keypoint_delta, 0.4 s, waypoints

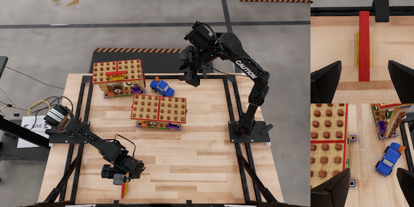R 108 693 463, -55 84 3, 8 2 100, 53. L -170 977 42, -1 86 -50, -100 0 1, 53. Camera 1050, -1 91 42, 100 1 0

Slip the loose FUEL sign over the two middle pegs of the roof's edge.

R500500500500500504500500496 L500553469514500500488500500
